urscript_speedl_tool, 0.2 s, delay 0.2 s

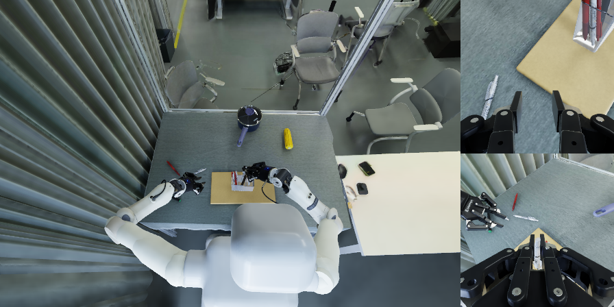R 58 976 431, -69 56 45, 65 22 73, 10. L -177 1114 423, 46 77 45, 60 10 -79, 34. Camera 1259, -1 88 47, 100 2 0

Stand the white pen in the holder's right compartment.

speedl(in_tool([-0.085, 0.082, 0.017, -0.14, -0.04, -0.15]), a=5) # right
rq_move(255) # right
speedl(in_tool([-0.063, -0.107, 0.064, -0.01, -0.26, 0.19]), a=5) # left
rq_move(157) # left
